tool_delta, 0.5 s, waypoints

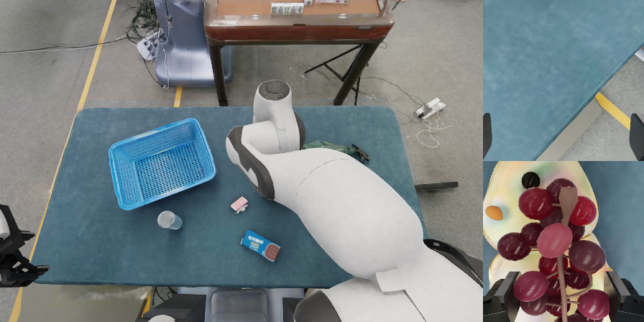R 56 752 330, -1 100 -1, -93 -1 -37, 52. L -494 562 -5, -1 100 0, 64 0 -77, 85. Camera 872, -3 93 36, 100 3 0

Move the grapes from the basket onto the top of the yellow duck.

R492499503501500500501
